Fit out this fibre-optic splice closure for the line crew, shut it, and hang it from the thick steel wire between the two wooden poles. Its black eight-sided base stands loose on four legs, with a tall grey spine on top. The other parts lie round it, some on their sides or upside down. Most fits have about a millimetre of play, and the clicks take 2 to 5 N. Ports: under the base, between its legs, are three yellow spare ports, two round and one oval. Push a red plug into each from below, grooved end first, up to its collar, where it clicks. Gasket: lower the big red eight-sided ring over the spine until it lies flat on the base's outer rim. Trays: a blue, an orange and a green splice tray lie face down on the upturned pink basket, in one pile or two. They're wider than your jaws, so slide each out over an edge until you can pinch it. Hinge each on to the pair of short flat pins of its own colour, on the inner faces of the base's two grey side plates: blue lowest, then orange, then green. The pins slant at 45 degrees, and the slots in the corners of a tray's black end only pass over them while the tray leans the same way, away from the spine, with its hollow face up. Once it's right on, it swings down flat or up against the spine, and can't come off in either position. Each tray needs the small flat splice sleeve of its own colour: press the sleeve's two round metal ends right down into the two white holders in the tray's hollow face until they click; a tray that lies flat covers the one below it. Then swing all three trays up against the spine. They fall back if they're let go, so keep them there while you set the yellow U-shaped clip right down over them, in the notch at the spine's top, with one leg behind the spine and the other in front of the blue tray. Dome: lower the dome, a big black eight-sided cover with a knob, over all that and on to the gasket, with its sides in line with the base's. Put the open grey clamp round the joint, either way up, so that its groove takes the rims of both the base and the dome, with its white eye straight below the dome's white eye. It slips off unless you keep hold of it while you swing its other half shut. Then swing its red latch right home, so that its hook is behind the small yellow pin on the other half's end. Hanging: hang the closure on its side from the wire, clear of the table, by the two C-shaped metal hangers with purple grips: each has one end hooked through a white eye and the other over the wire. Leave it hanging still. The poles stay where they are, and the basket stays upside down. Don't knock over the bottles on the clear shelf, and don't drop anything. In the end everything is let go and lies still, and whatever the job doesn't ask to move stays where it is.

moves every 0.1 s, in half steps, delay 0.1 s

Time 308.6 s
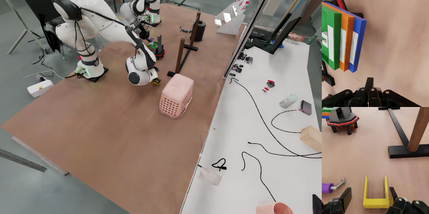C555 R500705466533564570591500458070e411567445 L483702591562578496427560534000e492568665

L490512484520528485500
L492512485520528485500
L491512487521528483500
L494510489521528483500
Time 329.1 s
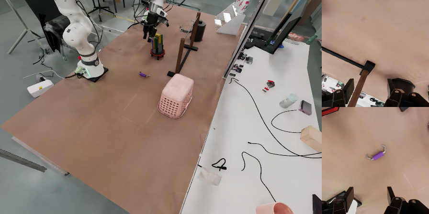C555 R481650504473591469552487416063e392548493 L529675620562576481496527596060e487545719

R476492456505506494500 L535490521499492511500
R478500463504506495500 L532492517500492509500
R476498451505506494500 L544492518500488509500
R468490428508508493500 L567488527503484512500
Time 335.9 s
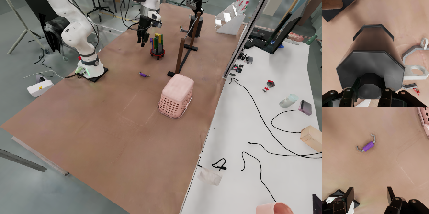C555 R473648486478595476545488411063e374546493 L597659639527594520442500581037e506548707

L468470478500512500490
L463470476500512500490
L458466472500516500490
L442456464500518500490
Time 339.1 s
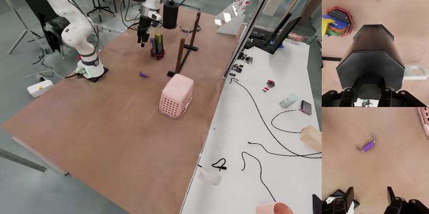C555 R473648486478595476545488411063e374546493 L527619593532594491529500596037e490545719

L464480463500514500490
L476482462500512500490
L472482452500518500490
L454482432500522500490
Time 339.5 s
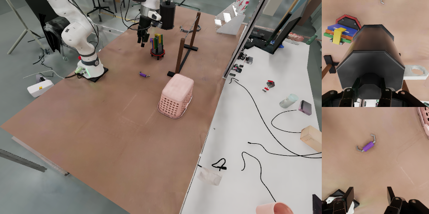C555 R473648486478595476545488411063e374546493 L521617586531594488539499592037e490545715

L468488454500514500490
L481490456500512500490
L478490448498518499490
L466492431498520499490
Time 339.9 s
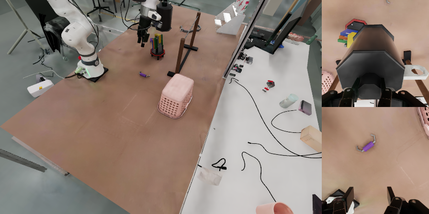C555 R473648486478595476545488411063e374546493 L513616574529594483552499586037e492547706

L476494451500514500490
L486490463500510500490
L488488468500510500490
L483492466498510499490
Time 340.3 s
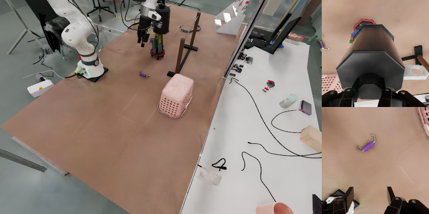C555 R473648486478595476545488411063e374546493 L509617565527594480560499580037e493548699

L486494469498508499490
L491490476498506499490
L493488481500506500490
L491490482
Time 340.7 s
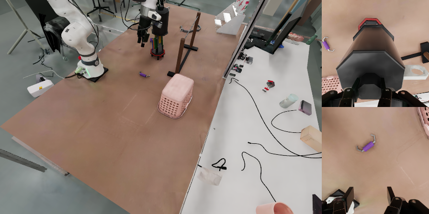C555 R473648486478595476545488411063e374546493 L507618559526594478565500576037e493550695

L492492485500504500490
L492490485
L494490484500504500490
L497490488
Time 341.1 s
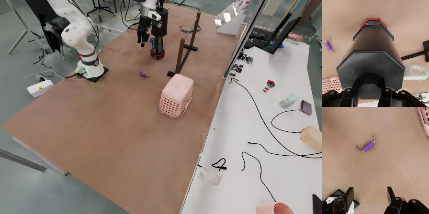C555 R473648486478595476545488411063e374546493 L505618557525594478567500575037e494550692

L496490494
L498488499
L498488499
L498488499
L498488499
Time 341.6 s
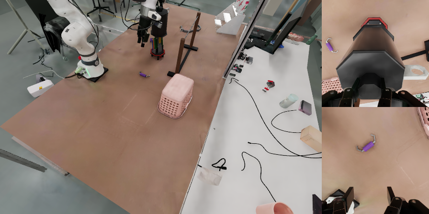C555 R473648486478595476545488411063e374546493 L505618555525594478567500574037e494551691

L499492502
hold
hold
hold
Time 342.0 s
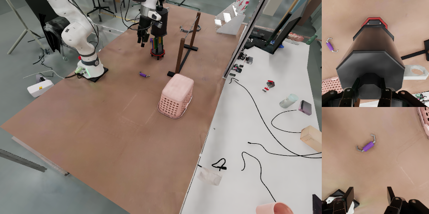C555 R473648486478595476545488411063e374546493 L505617556525594478567500574037e494551691

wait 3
L496524500
L492548503498502499490
L493570501
L498572499
L503538499
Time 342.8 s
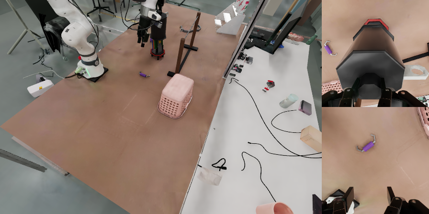C555 R473648486478595476545488411063e374546493 L503627556525594477568500573037e494551691

L502536496
L501536498
L501548498
L500530496
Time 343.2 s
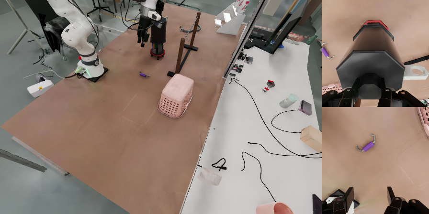C555 R473648486478595476545488411063e374546493 L504636556525594477568500573037e494551690

L502516496
L500514500
L500524500
L499522497
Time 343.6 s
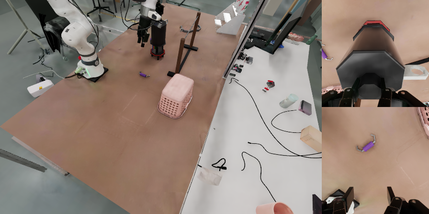C555 R473648486478595476545488411063e374546493 L504640556525594477568500573037e494552689

L502516496
L502512496
L501514498
L499516497
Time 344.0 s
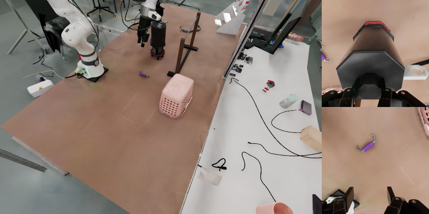C555 R473648486478595476545488411063e374546493 L504643556525594477568500573037e495552688

L499512497
L502504496
hold
hold
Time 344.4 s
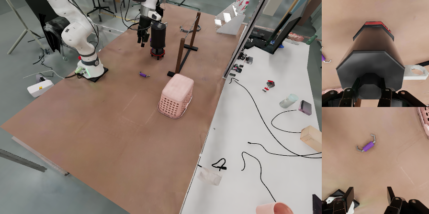C555 R473648486478595476545488411063e374546493 L504645556525594477568500573037e495553688

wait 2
L499508497
L499516497500498500490
L499522497
L500522500
L500520500
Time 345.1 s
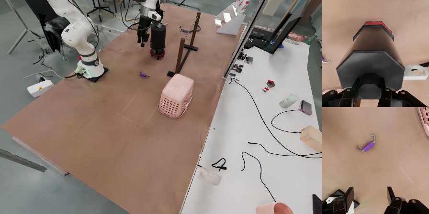C555 R473648486478595476545488411063e374546493 L504648556525594477567500574037e495553686

L500520500
L501526498
L500532500
L502534501
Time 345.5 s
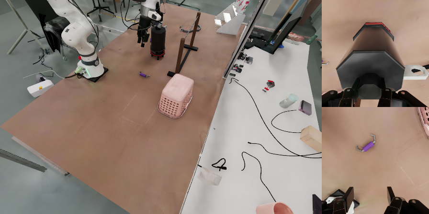C555 R473648486478595476545488411063e374546493 L504653556525594477567500574037e495554685

L500528500
L500520500
L500510500
L500510500
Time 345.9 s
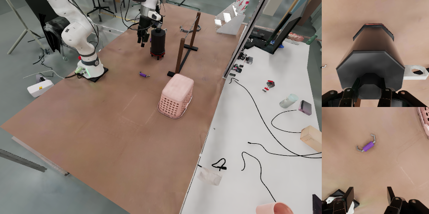C555 R473648486478595476545488411063e374546493 L504658556525594477567500574037e496555683

L502512501
L500516500
L500516500
L501514498
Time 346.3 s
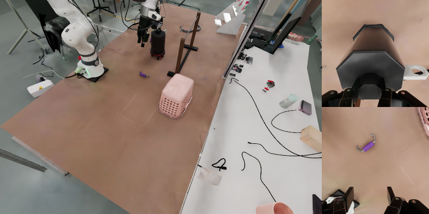C555 R473648486478595476545488411063e374546493 L504660556525594477567500574037e496555682

L500508500
L500506500500498500521
L499506502500498500521
L499506502502500501521
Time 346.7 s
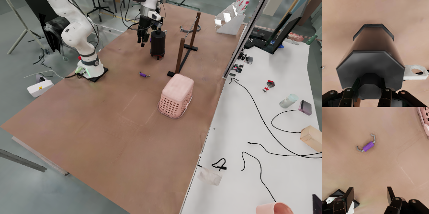C555 R473648486478595476545488411063e374546493 L504661556526594477567500574041e496555682

L499504502502500501513
hold
hold
hold
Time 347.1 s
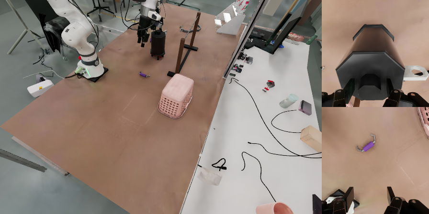C555 R473648486478595476545488411063e374546493 L504662556526594478567500574058e496555682

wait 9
R501526498500512496473 L500470500
R503554499497524492473 L500440500
R503556499499520493476 L501436503
R505550503499518493487 L513464533502496501500
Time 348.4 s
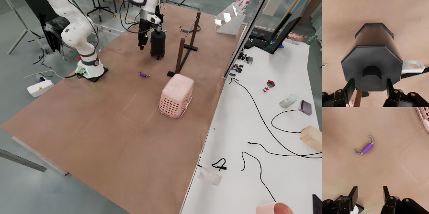C555 R472654485478595478535486407044e375546493 L504654555526594478567500574058e496554684

R505542503498522490500 L526492554501494503500
R502554501500522491500 L531488565500494504500
R504556502499522493500 L529484565498494504500
R506548501499522493500 L527494565501494503500
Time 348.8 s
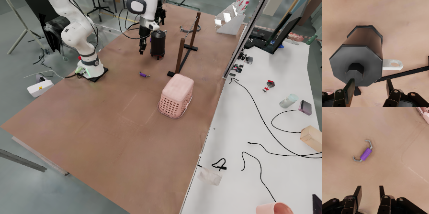C555 R473664485481596480519483403036e378546493 L509650565525595480564500577058e495550693

R505548503497522492500 L532502568501494503500
R502534501499514493500 L519500544
R503534499499512493500 L521496545499496502500
R504538500499518493500 L524500553500494504500
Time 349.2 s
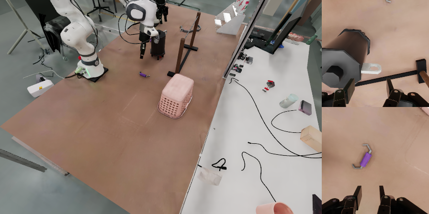C555 R473672486483597481505482402036e382547492 L514650577524595481561500580058e493547703

R504552500499522493500 L535498572500492504500
R505538498498514495500 L522494548
R505532498498514495500 L517498543501496503500
R504538502497518492500 L523502550501494503500
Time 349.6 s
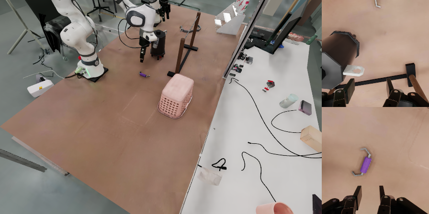C555 R474680485485597482492481402036e386547491 L519649587522596483557501582058e491546712

R504554500498520490500 L538498571501492503500
R504540500498514495500 L520496551
R505532498500514496500 L516498545501496503500
R506536501499520493500 L525502551501494503500
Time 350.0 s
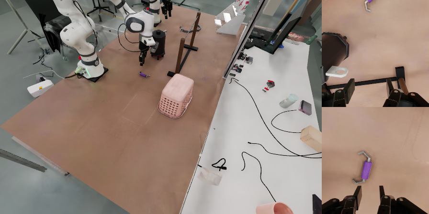C555 R474688485487598483479480404036e391548489 L524649598521597485553502585058e489545721

R503552499498522490500 L536498570500492504500
R503538499498512495500 L521496550
R504532500498512495500 L516498545501496503500
R506536501499520493500 L523500550502494501500
